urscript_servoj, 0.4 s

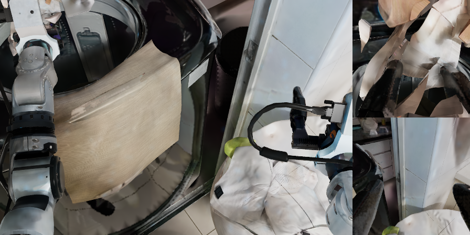R joints -52 -34 -4 -23 72 71 -34, 399 -110 774, 94 30 -16, 30 -95 0, 73. L joints -54 37 27 42 -5 30 5, 447 435 691, 82 55 -18, 56 -83 1, 41. Camera 52 -20 1176, 50 21 -84, 38 -92 0
servoj([-0.9005, -0.5941, -0.0767, -0.3981, 1.2617, 1.2343, -0.5865]) # right
rq_move(10) # right
servoj([-0.9343, 0.6403, 0.4737, 0.7284, -0.0851, 0.5307, 0.0789]) # left
rq_move(118) # left

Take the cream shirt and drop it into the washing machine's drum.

servoj([-0.9002, -0.5970, -0.0750, -0.3973, 1.2647, 1.2313, -0.5873]) # right
servoj([-0.9622, 0.6927, 0.4804, 0.8577, -0.0715, 0.4602, 0.0717]) # left
rq_move(255) # left
